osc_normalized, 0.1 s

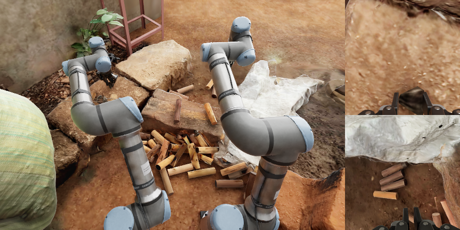R 744 -332 348, 25 -14 -96, -79 55 -28, 11. L 803 379 150, 0 0 -100, -32 -95 1, 34. Camera -103 31 1100, 57 -4 -82, -3 -100 3

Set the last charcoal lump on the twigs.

[0.000, 0.000, 0.000, 0.000, 0.000, 0.000, 0.76, 0.000, 0.000, 0.037, 0.000, 0.000, 0.000, 0.99]
